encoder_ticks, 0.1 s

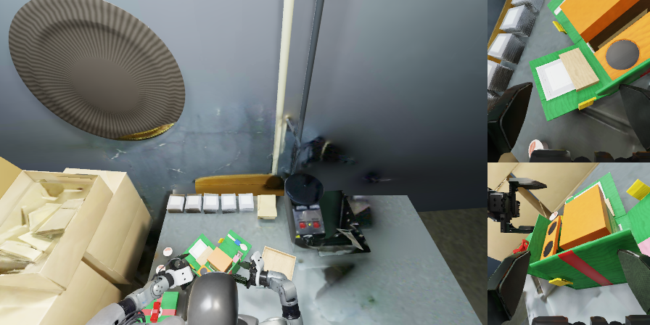R joints -14 -20 -10 -33 45 70 42, 223 -37 124, 35 90 -27, 65 -44 -62, 81. L joints -64 108 -89 -35 -36 -8 0, 249 144 120, 60 -56 -58, -79 -32 -52, 79. Camera -50 -46 1071, 66 -4 -75, -4 -100 1
1890,1819,1930,1668,2565,2845,2529,81,1320,3278,1040,1648,1638,1958,2046,79

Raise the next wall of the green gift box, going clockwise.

1890,1819,1930,1668,2565,2845,2529,82,1302,3259,1058,1646,1625,1987,2042,80
